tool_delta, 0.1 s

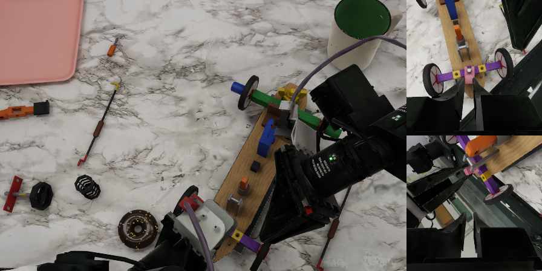R 65 561 109, -75 61 -27, 63 77 -1, 13. L -16 607 112, 61 47 63, 72 -1 -69, 13. Camera 697, -5 91 41, 100 5 0

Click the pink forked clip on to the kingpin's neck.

R500500500500500500499 L501500504500497502487
